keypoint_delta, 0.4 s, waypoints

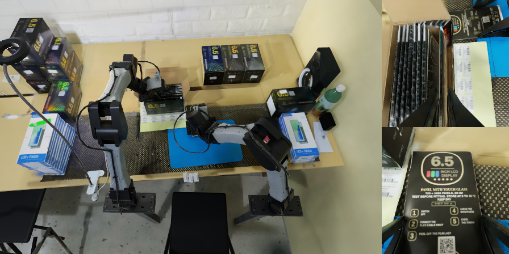R 43 929 512, -10 73 68, 99 -2 17, 93. L -150 823 590, 58 80 11, 11 5 -99, 13. Camera 948, 0 89 47, 100 0 0

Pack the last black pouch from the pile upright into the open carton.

R517464457529472538497443534 L516392472492509497475506533
